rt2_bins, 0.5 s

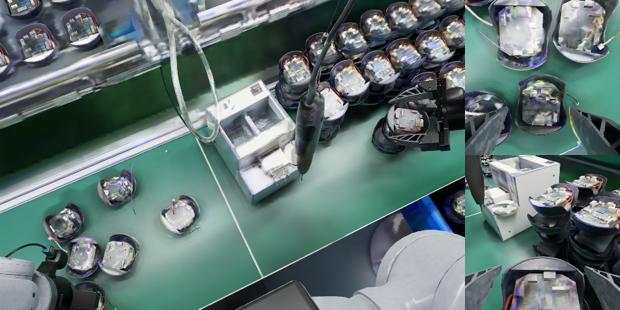R 250 -447 134, 49 69 -53, 82 -58 0, 78. L 208 249 71, 0 0 -100, -48 -88 0, 61. Camera 94 -15 802, 32 -15 -94, -43 -90 0

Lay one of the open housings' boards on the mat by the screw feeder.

0 122 130 156 132 124 127 139 128 128 128 128 128 128 63
